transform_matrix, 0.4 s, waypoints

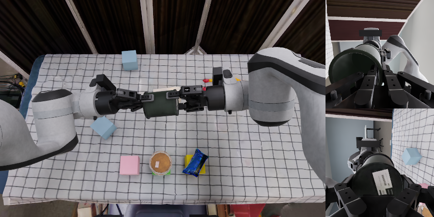R 463 -56 297, 1 97 -23, 0 -23 -97, 81. L 461 16 320, 0 -98 22, 1 22 98, 6. Camera 223 -22 838, 37 -1 -93, 0 -100 1
right matrix: 1.000 0.002 0.006 0.463 -0.006 -0.230 0.973 -0.056 0.004 -0.973 -0.230 0.297; gripper: 0.081
left matrix: 1.000 0.006 -0.001 0.461 -0.002 0.217 -0.976 0.016 -0.006 0.976 0.217 0.320; gripper: 0.006

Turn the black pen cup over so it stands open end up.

right matrix: 1.000 -0.003 -0.003 0.463 0.004 0.088 0.996 -0.055 -0.003 -0.996 0.088 0.285; gripper: 0.041
left matrix: 1.000 0.002 0.005 0.461 0.005 -0.095 -0.996 0.006 -0.001 0.996 -0.095 0.333; gripper: 0.000
